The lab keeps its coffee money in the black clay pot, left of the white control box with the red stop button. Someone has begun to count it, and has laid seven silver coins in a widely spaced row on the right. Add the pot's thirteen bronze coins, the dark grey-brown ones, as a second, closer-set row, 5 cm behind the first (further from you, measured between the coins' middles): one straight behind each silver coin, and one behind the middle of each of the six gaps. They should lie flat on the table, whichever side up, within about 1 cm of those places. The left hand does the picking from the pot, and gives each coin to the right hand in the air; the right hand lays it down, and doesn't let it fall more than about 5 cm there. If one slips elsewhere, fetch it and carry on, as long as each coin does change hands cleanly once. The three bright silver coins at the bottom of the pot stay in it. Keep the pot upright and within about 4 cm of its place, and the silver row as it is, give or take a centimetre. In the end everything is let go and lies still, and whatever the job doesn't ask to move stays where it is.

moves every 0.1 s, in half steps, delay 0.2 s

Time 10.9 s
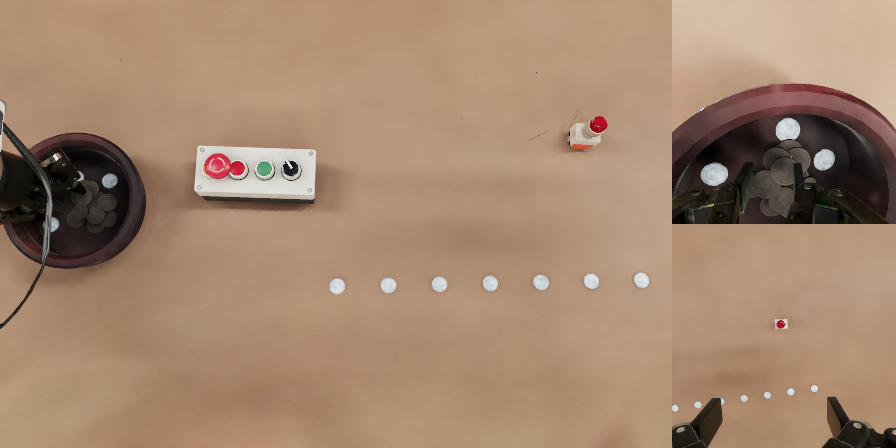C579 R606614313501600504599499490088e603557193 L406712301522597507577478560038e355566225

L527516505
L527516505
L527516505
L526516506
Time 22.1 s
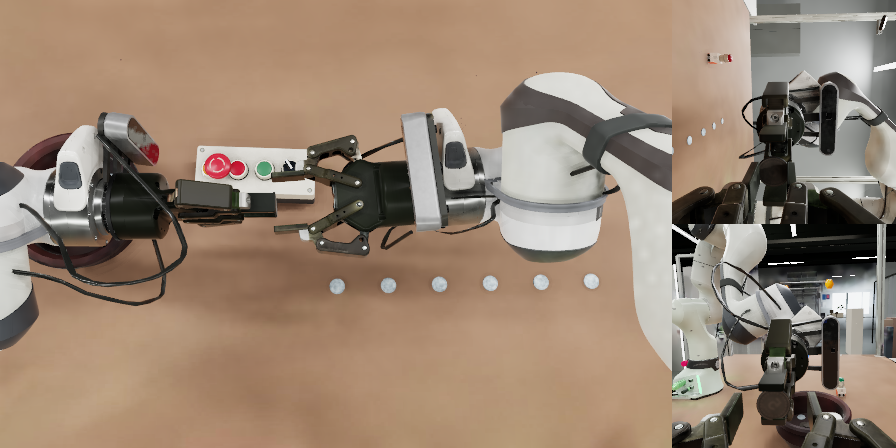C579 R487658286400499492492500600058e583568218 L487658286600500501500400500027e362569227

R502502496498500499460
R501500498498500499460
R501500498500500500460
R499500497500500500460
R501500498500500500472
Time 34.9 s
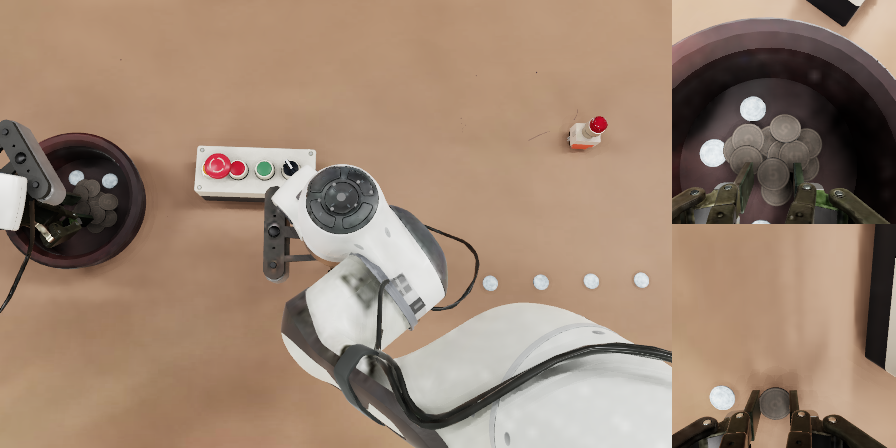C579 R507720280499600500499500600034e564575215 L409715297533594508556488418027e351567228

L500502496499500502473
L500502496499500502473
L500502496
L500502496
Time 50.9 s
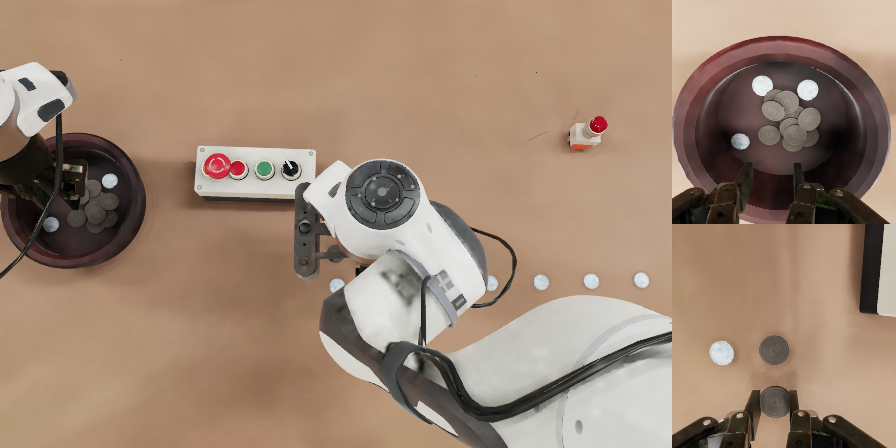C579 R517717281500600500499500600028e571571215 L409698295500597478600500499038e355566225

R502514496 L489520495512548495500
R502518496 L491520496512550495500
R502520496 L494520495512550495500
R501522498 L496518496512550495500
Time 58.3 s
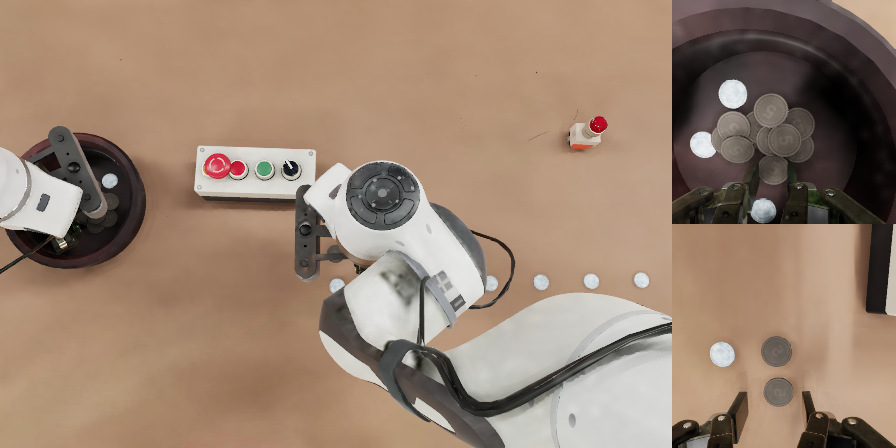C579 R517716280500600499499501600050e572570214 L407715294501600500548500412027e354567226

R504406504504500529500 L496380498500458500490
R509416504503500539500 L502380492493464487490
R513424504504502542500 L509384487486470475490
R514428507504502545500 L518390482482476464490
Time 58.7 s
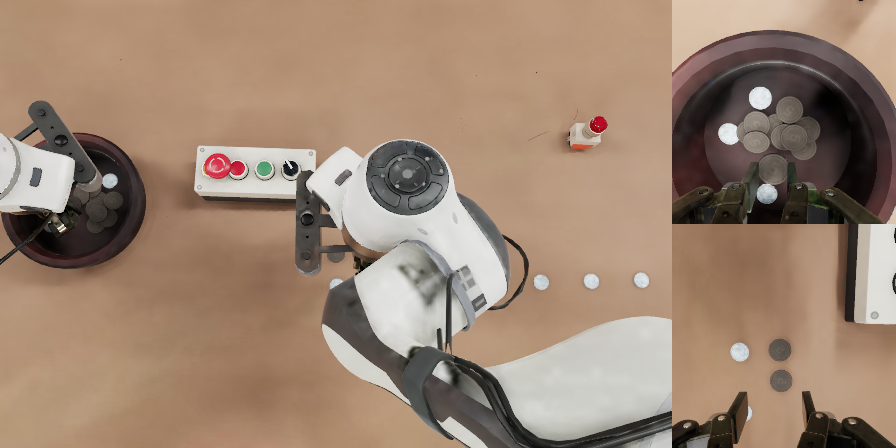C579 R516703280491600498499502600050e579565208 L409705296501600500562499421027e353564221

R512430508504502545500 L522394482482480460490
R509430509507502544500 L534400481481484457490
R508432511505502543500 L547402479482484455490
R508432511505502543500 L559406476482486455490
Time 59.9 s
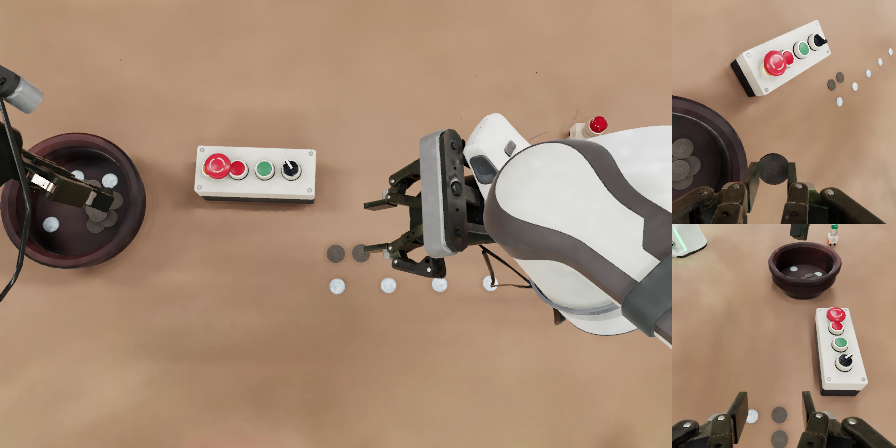C579 R516674282427569500500500600050e597558194 L433676291559579483567441456027e350560211

R495470511500502527500 L564440488494492463490
R496472513499502529500 L573444488492490462490
R495472515499502533500 L583444490492488458490
R493478514500502527500 L571450493494490463490
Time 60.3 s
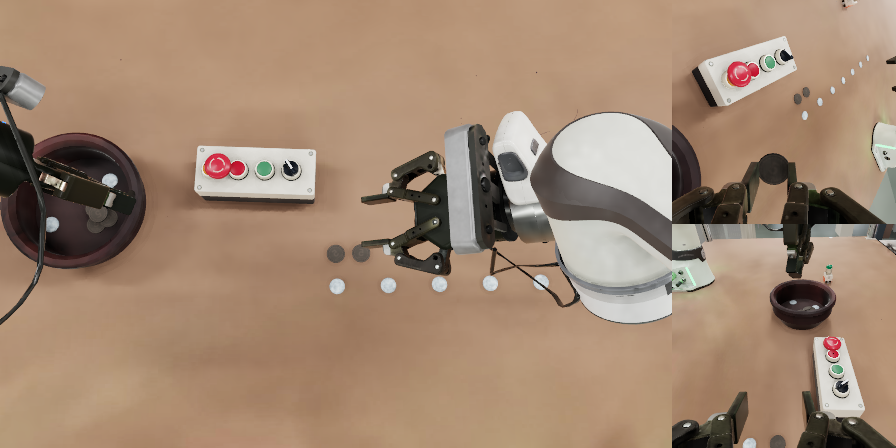C579 R514668283417556500500499600050e598557194 L442671289570569482561429464027e350560211

R491484518499502529500 L578452492495490462490
R483488521497502532500 L588448495492488458490
R486496520496502525500 L573452497496490464490
R481504524497502528500 L581452496495488462490
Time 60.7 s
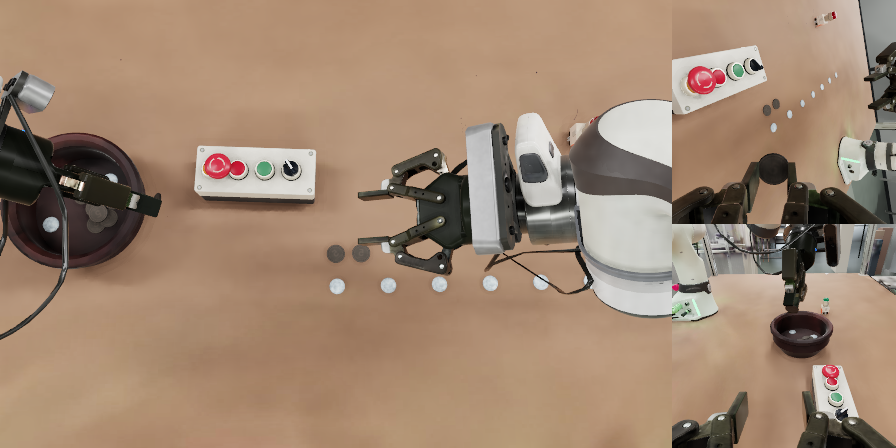C579 R512662283409541501500498600050e599558195 L452668288581556483551418474027e351560213

R473506527495502531500 L589450497494486459490
R477510524496502525500 L572454500497488465490
R469514527495502527500 L578456501496486462490
R459512529497502532500 L583454504494484459490
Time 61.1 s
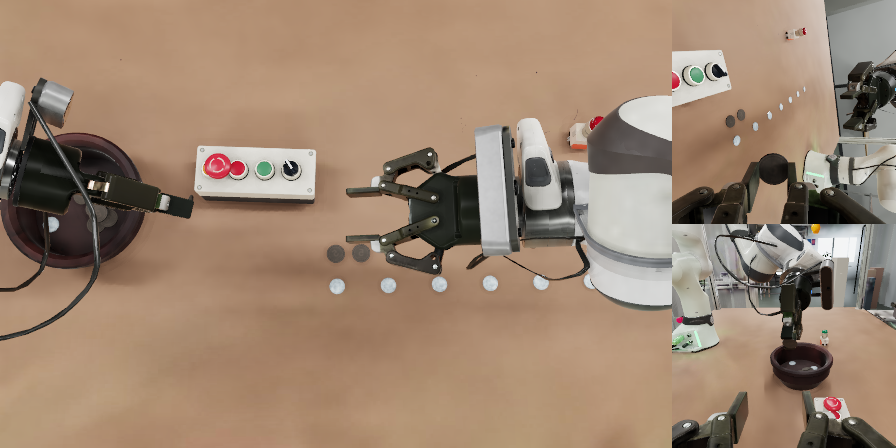C579 R507657282403522501501498600050e597559199 L464665286591540486538409484027e353562218

R441510529497500532500 L589454505492480453490
R431518530496500525500 L588458504493482456490
R433526531496498516500 L572464507496484462490
R437528527496498507500 L561466513496484467490
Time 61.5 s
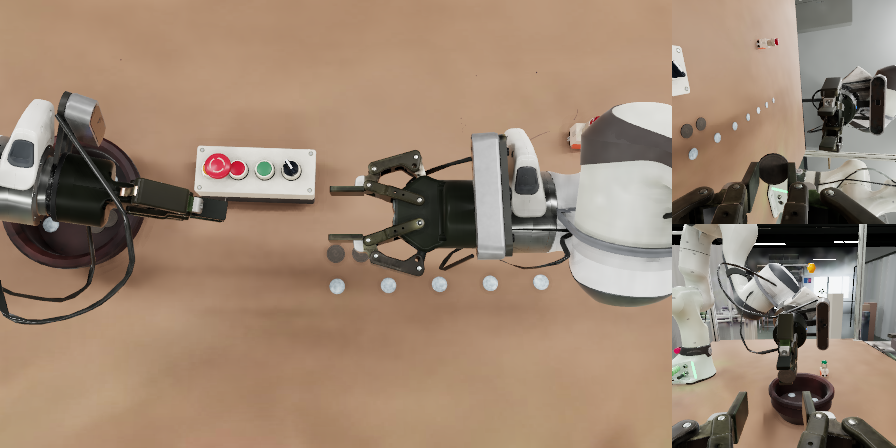C579 R501655283400505503503498600050e594561205 L475662284597522491522403494027e355565223

R446528522 L552464517500484469490
R454526520 L545464518501484471490
R461524516 L539466515504486475490
R467526517 L533466514504486479490
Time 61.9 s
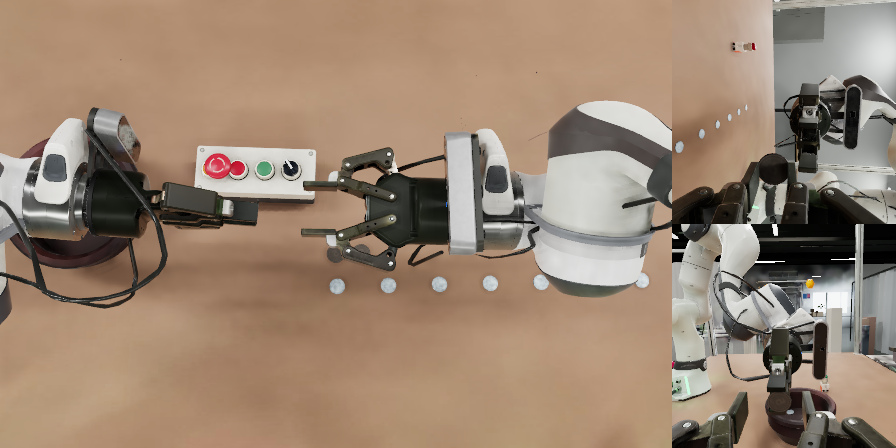C579 R494655284400500503503499600050e590563210 L483661284599509495509400501027e357569229

R473528518498498495500 L522468513505488485490
R473532518496498494500 L513468513508490488490
R470532519496500494500 L507468513509492491490
R466534519496500494500 L504468513511492492490
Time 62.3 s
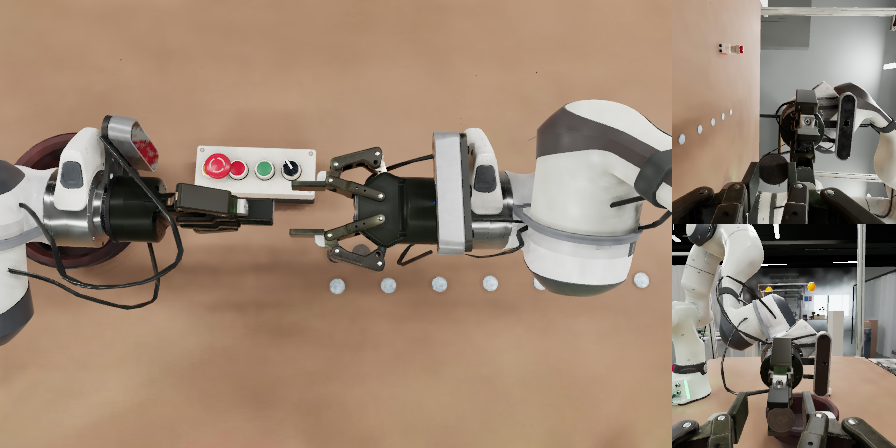C579 R492654284400499502502498600050e589563211 L487661284600503498503400505027e358571232

R463536520496500494500 L504470513511492492490
R469536518496498494500 L504470513510492494490
R475536519496498494500 L502476510509494496490
R479536519496500494500 L500482504508496497490
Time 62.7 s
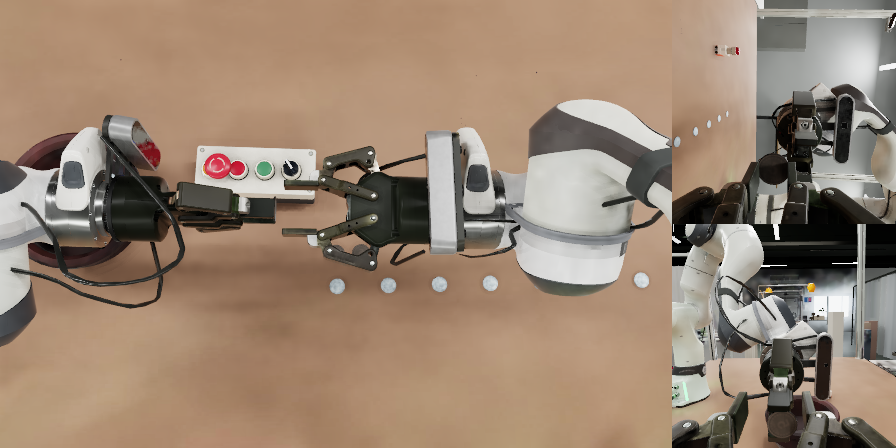C579 R490654284400498502502498600050e589563211 L487660285600501499501400503027e359571232

R481534520496500494500 L497488501
R482534518496500494500 L493492501
R483532516497500492500 L494496499
R484530514496500494500 L493498496
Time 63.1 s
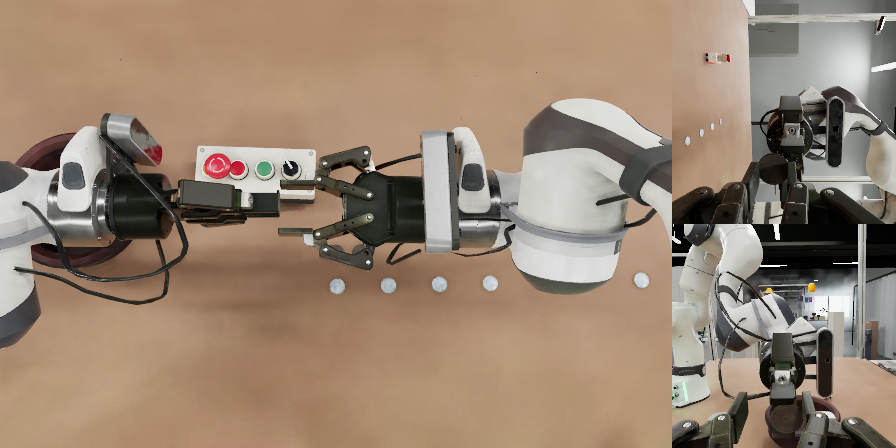C579 R489654284400499502502499600050e588564212 L488658286600499501499400500027e359571231

R487522512 L494502495
R494512508 L495504493
R500502504 L496504494
R504496502 L497502496
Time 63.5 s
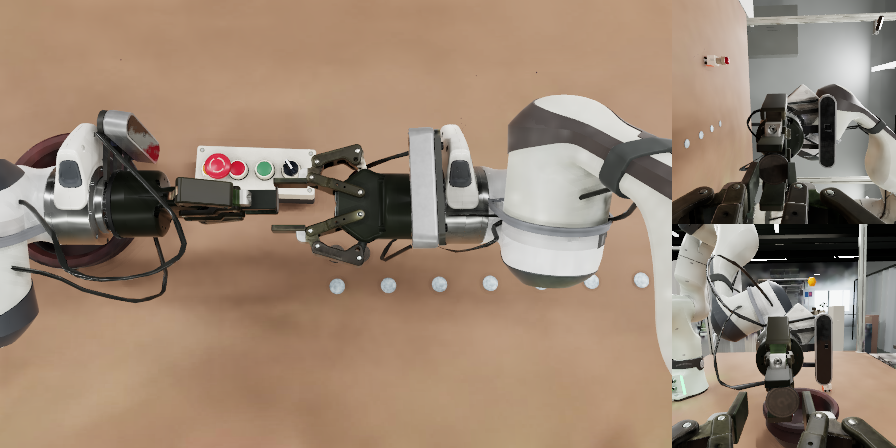C579 R487659286400501502502499600050e586565214 L488657286600499501500400499027e359570230

R505492498
R505492498
R505492498
R505492498
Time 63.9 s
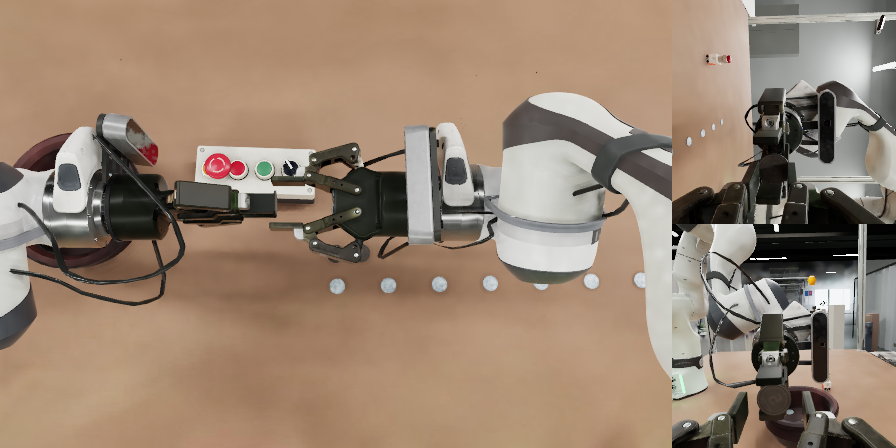C579 R486659287400502502502500600050e585566215 L487657286600500501500400499027e359570230

R505492498
R505492498
R505492498
R506494496
R504496496
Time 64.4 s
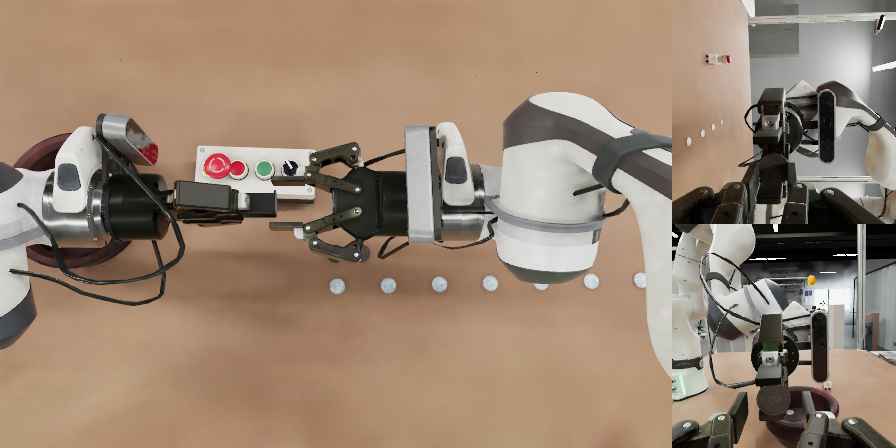C579 R487659287400501502502500600050e586566215 L487657286600500501500400499027e359570230

R504500496
R504502493
R504504493
R503502495
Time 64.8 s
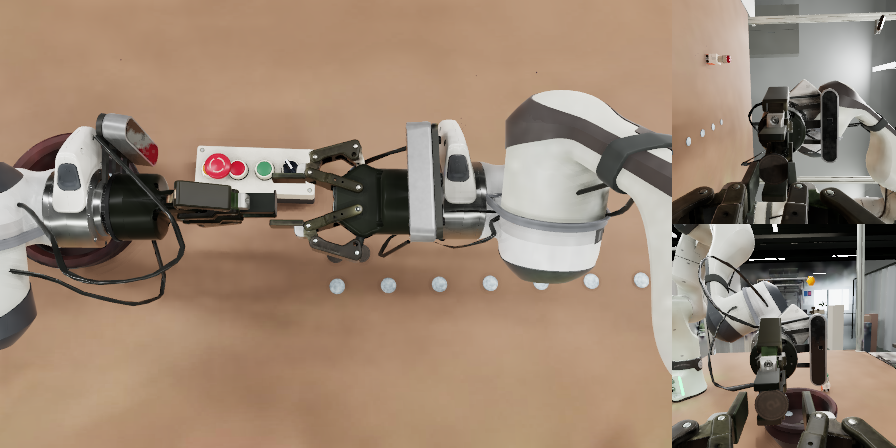C579 R487658287400501502502500600050e586565214 L487657286600500501500400499027e359570230

R502500496
hold
hold
hold
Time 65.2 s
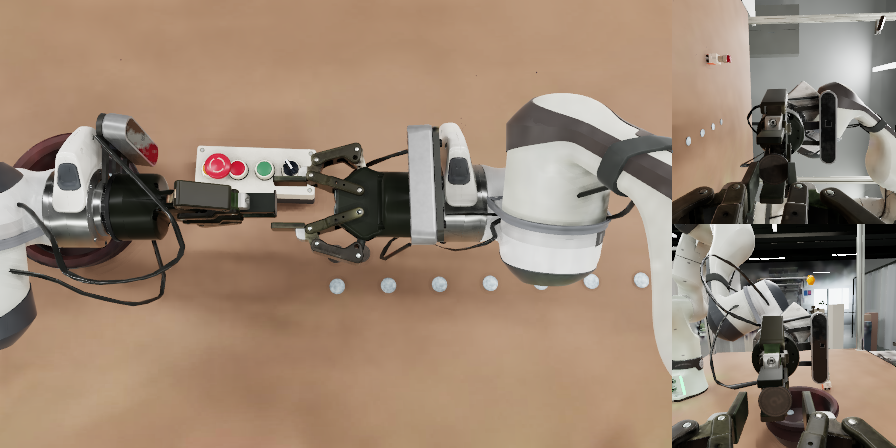C579 R487658286400502502502500600050e586565214 L487657286600500501500400499027e359570230

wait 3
R500502500500500500460
R500502500500500500460
R500502500500500500460
R500500500500500500468
R500500500500498500472
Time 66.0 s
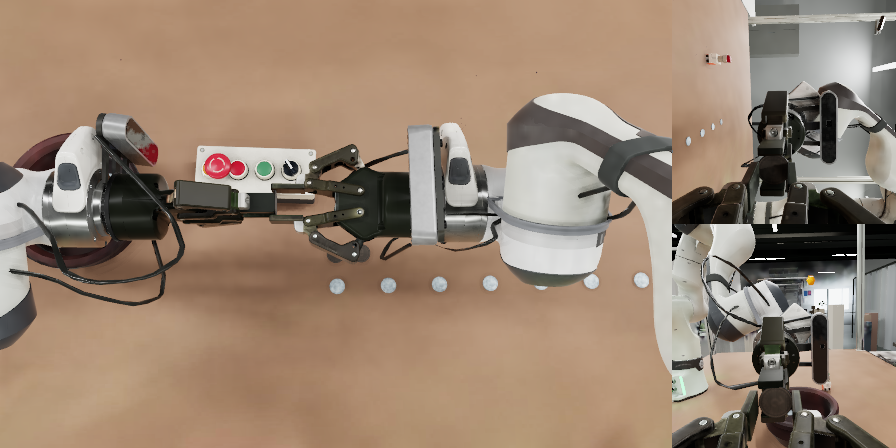C579 R487658286400502502502500600030e586565214 L487657286600500501500400499027e359570230

R500500500500498500472
R500500500500498500472
hold
L500500500500500500514
L499500502500500500511
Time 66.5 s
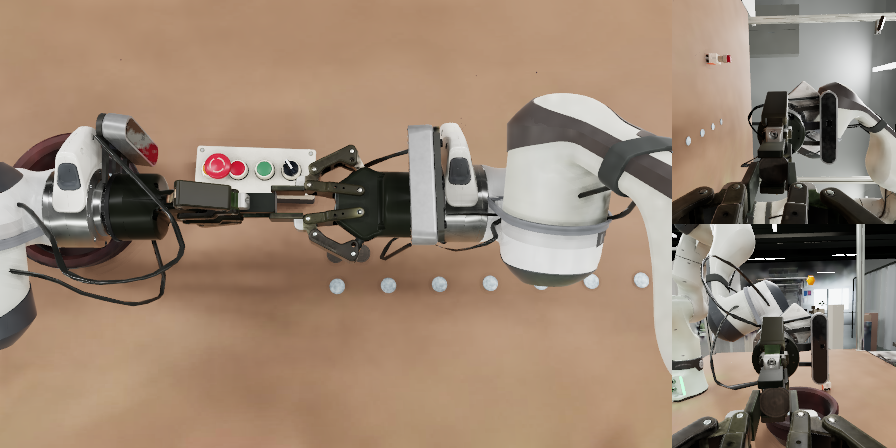C579 R487658286400502502502500600028e586565214 L487657286600500501500400499027e359570230

R527504500500498491490 L470502503498500508511
R555506498500498482490 L439504501496502516506
R564504501501500480490 L429506498497502519500
R573502497499502470490 L412512492498506535500
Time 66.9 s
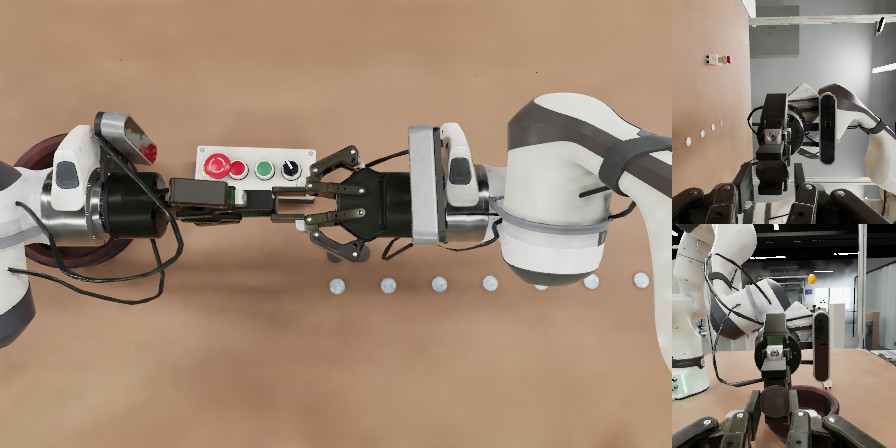C579 R489660286400505501501500600028e587564213 L485657287600500502500400501038e358569229

R574504490499502462490 L403518487497508546500
R554502487498502468490 L425516485498508539500
R550502485500502464490 L420514489499506542500
R552512481500500460490 L416522489499508547500
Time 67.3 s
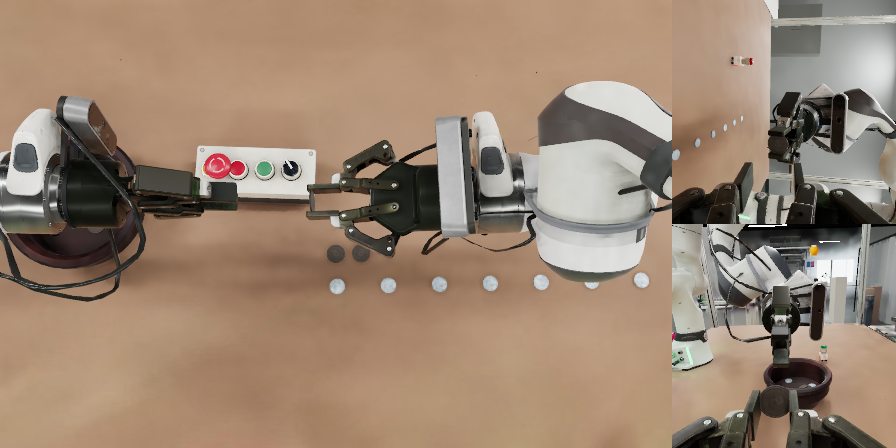C579 R500661288402521501501499600028e591562208 L474657289599515500515401503038e355564221

R541516485499500466490 L430526492498506539500
R539518484498500463490 L423526497497506541500
R540528482497500461490 L414532497497506546500
R529524483498500468490 L429530498498506539500
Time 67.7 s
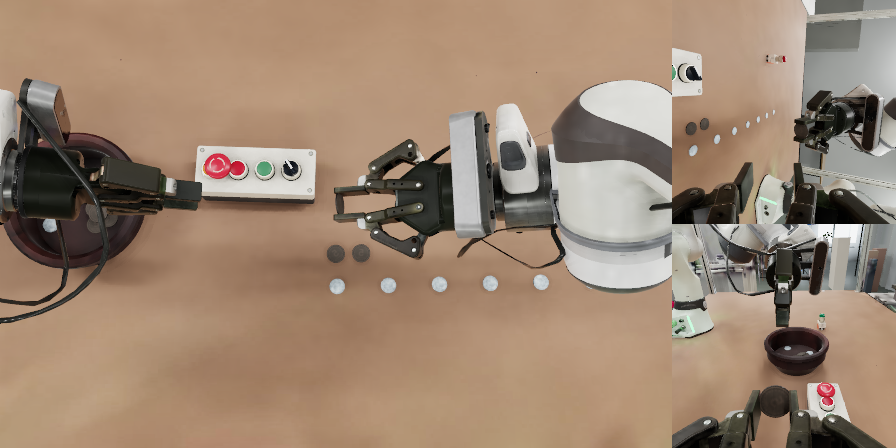C579 R508663287407538501501499600028e595559201 L464658289595532497532406505038e352561213

R527528482500500464490 L422530503500506540500
R528534480498500459490 L415534504500506545500
R521530481499500466490 L431530503499506538500
R518532482500500464490 L425532507500506540500
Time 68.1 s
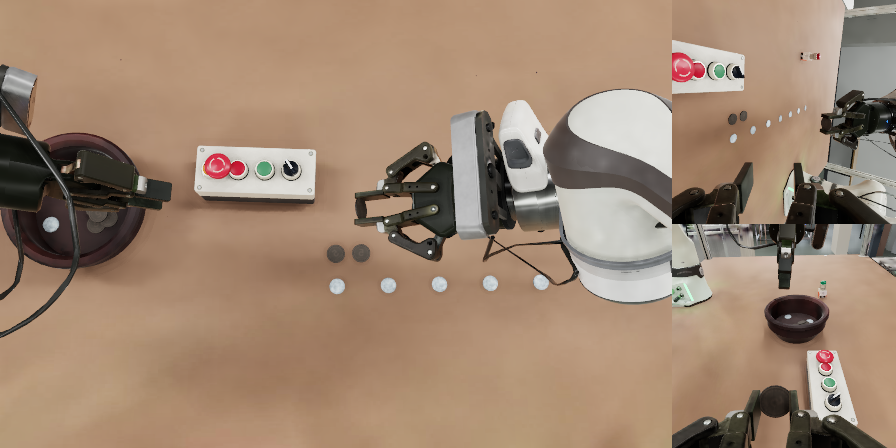C579 R514669286417555501500499600028e597558197 L453662289586550493551414506038e351559208

R522540479500500460490 L419536509500506545500
R518534482499500466490 L434532507501506538500
R513540482500500464490 L431534512500504540500
R516548481501500458490 L425538516500506545500
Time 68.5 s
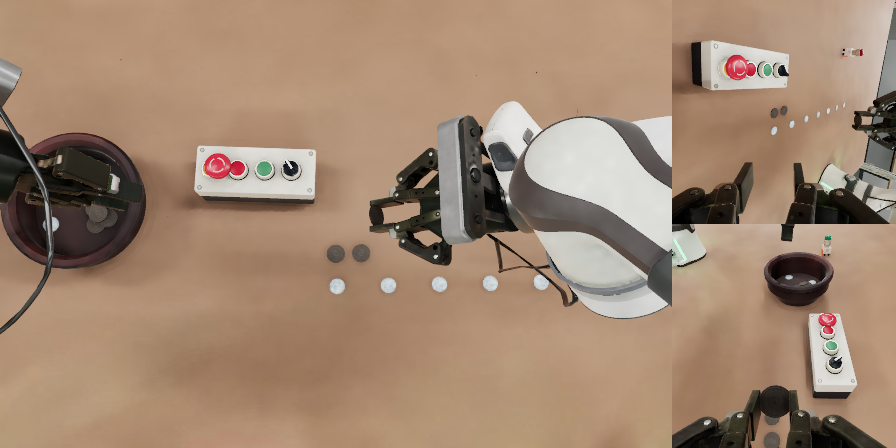C579 R518673285427569501500499600028e597558195 L443665290577564490564424507038e350558206

R513540484501500467490 L444530514500506536500
R508548484500500464490 L443532520502506537500
R511560483498500459490 L437538522499508542500
R513576487498500450490 L429548525498510548500
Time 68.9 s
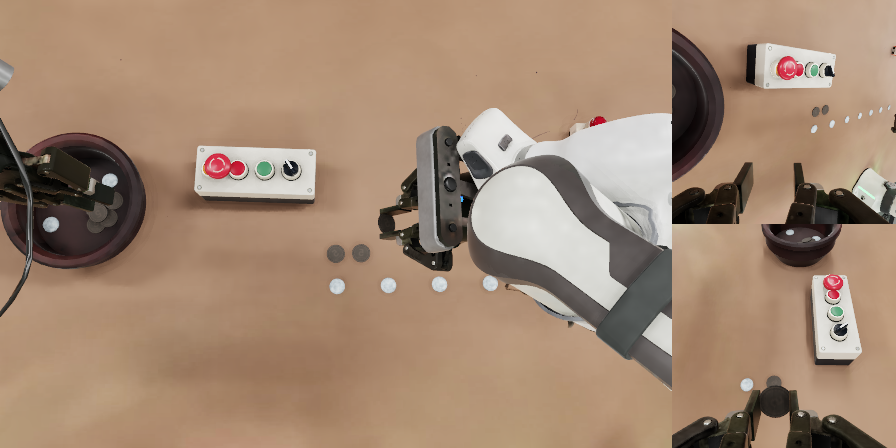C579 R522679284442581501500499600028e596558194 L433670290563577487578438507038e349558205

R508590488499500448490 L430554528496510552500
R500602491499500448490 L437562527495510551500
R499612493499500448490 L445570529492510552500
R495618497499500448490 L455578527490512551500
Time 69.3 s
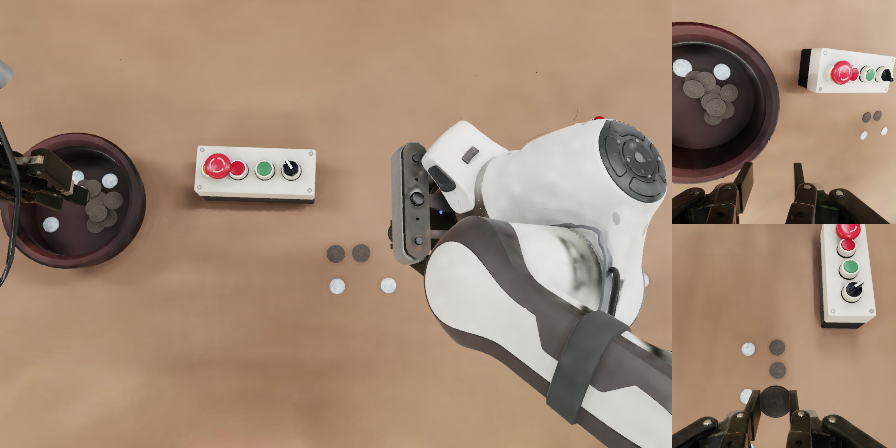C579 R527687282464593501500499600028e594558196 L421676291541590485591459506038e349558207

R488614501497500452490 L467578526492512547500
R480590508497500465490 L484564523494510535500
R479574512497500479490 L494562521495510527500
R484558514497498487490 L495556520495510522500
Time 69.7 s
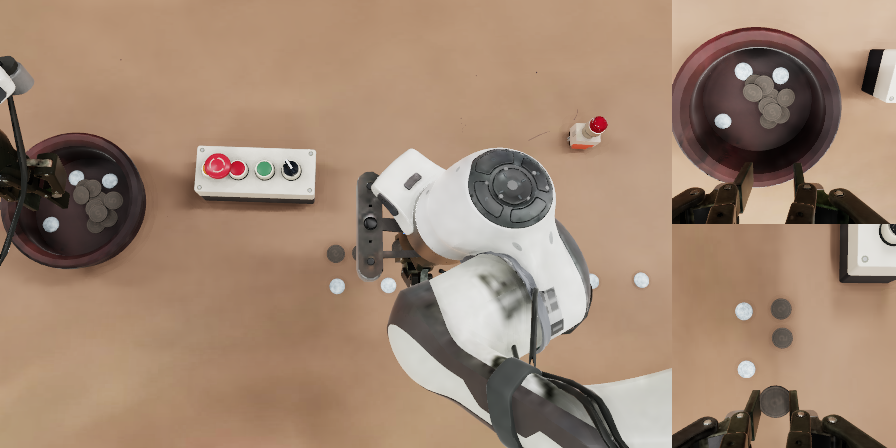C579 R530703279492600501500499600028e587561204 L411686293515597480599486505038e350561215

R488548514498498490490 L495552518496510521500
R489540513499500493490 L496548516498508517500
R487536509499500493490 L500544518499508515500
R485532508 L503534517499508511500
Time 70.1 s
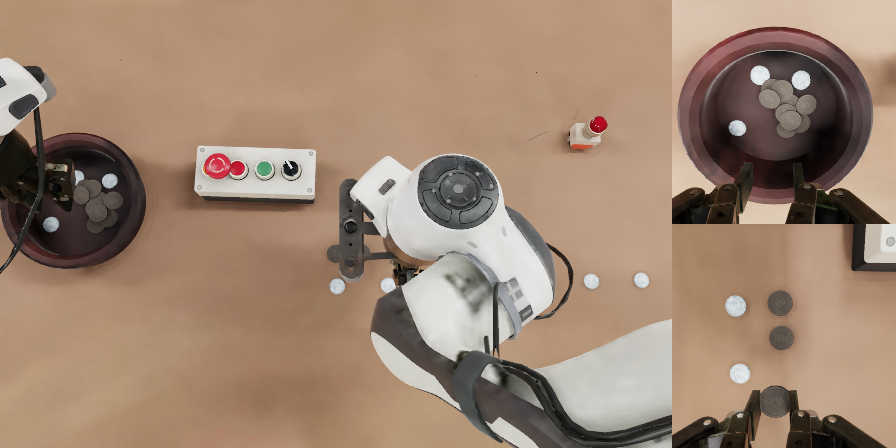C579 R529708279497600500499500600028e583564209 L409692293507597478600494504038e352563221

R485532508 L507524517500508509500
R485534508 L508516515501508507500
R485538508 L508512515502508505500
R485536508 L509510513500508504500
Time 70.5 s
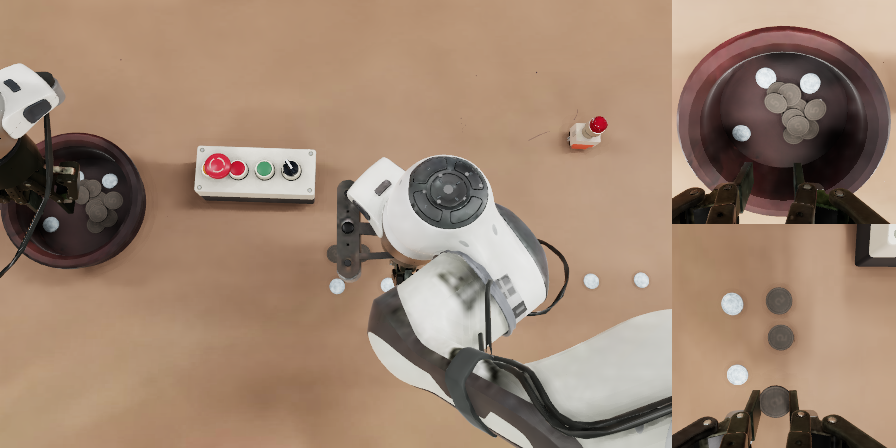C579 R529710279499600500499500600028e581565211 L409696294503597478600498504038e353565224

R485536508 L509510513500508504500
R485534508 L510510512500506504500
R485530508 L509510509
R486526506 L504508504
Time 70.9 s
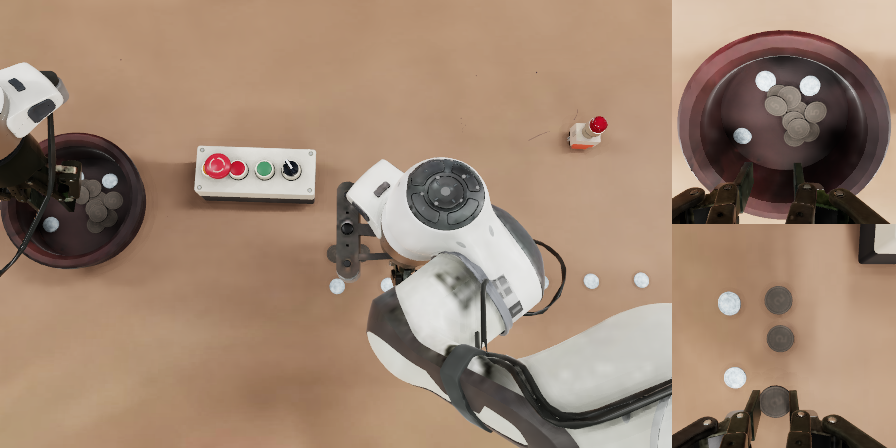C579 R529713280499600500499500600028e580566212 L409696295501598478600499502038e353566225

R486522506 L501504503
R486520506
R486518506 L496496500
R486518506 L496494498
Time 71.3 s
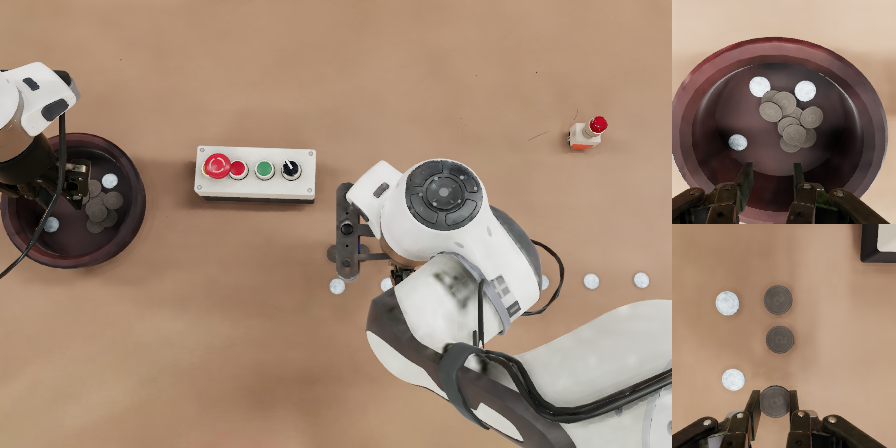C579 R529714280499600500499500600028e580566213 L410698296500597477600500501038e355567227

R487518507 L497494496
R490516506 L497494496
R496510504 L497494496
R501502503 L497494496
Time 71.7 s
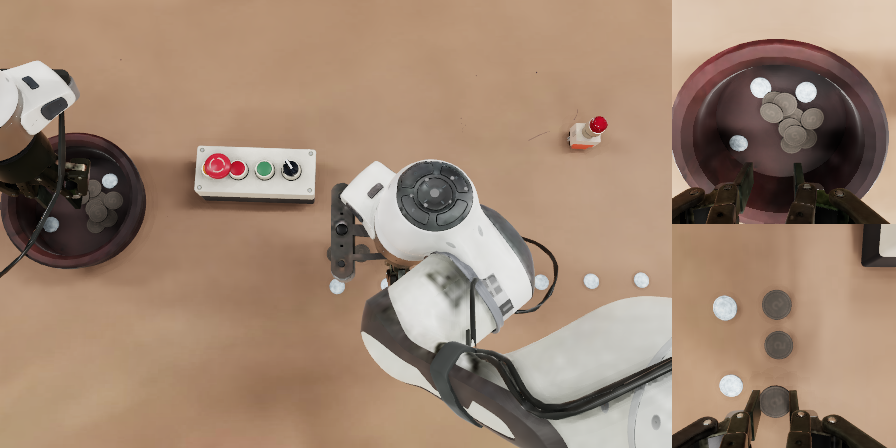C579 R528716280500600500499500600028e578567214 L410698296500597477600500501038e355567227

R502496501 L497494496
R503494499 L497496496
R502492496 L497498496
R502494496 L497500496
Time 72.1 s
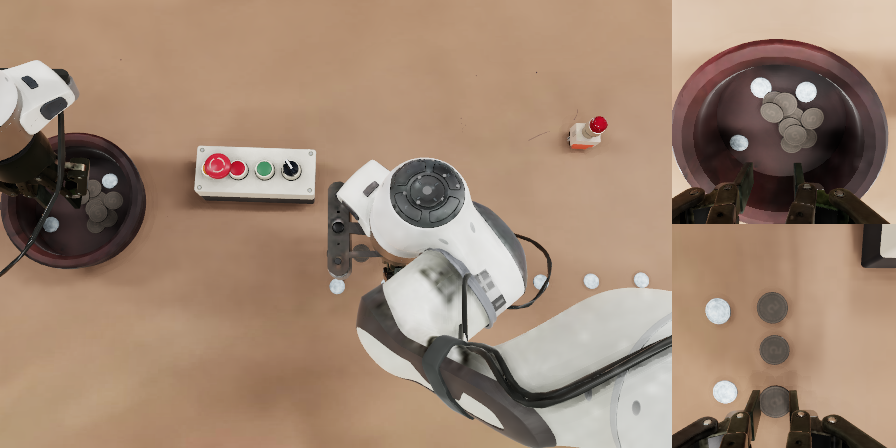C579 R527717281500600500499500600028e577568215 L410697296500597478600500501038e354567227

R502494496 L498502495
R502494496 L498502495
R502494496 L498502495
R502494496
R502494496
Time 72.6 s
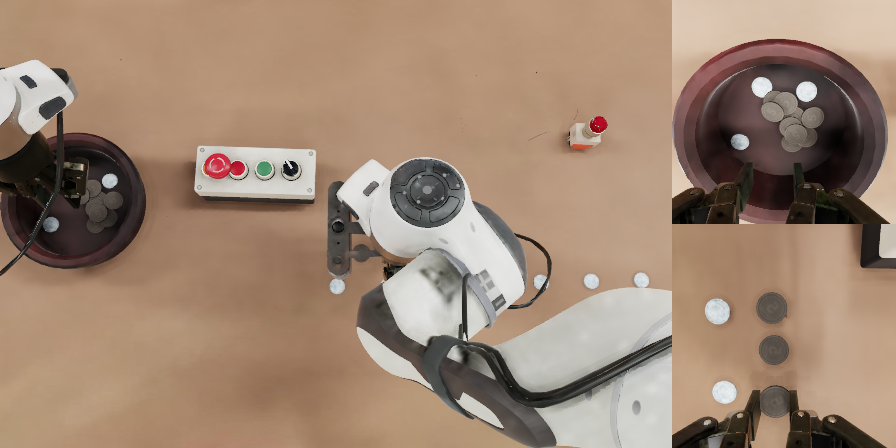C579 R527717281500600500499500600028e577568215 L410697296500597478600500501038e354567226

R502494496
R503494495
R504496496
R505498494
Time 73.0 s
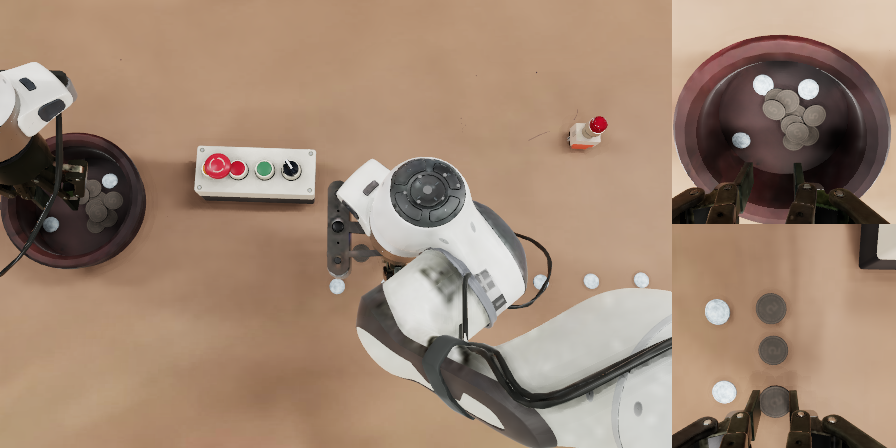C579 R527717281500600500499500600028e577568215 L409697295499597478600501501038e354567226

R505500494
R505502494
R503500495
hold
